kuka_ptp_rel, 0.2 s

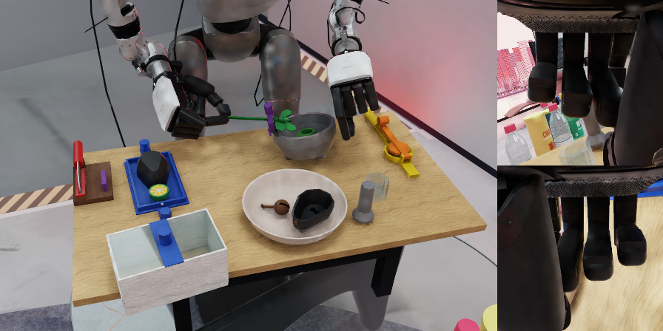R joints 15 -34 24 17 -27 -58 -59, 34 -63 263, 34 92 -22, 92 -37 -11, 5, tips 5 104 211, -9 150 197, -14 78 131, -32 79 122, -51 87 115. L joints 10 45 -23 -20 76 28 52, 152 161 260, 29 -26 -92, -75 54 -39, 21, tips -57 -101 196, -70 -166 185, -50 -79 119, -66 -78 108, -83 -83 96. Camera 949 -281 874, -76 22 -62, 28 96 0

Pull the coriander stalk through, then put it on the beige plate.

R: PTP_REL {A1 -0.35, A2 -0.77, A3 -0.32, A4 2.37, A5 -0.24, A6 -2.30, A7 -0.78}
R: GRIP(0.0)
L: PTP_REL {A1 0.01, A2 0.19, A3 0.16, A4 0.08, A5 -0.26, A6 -0.13, A7 0.13}
L: GRIP(30.0)
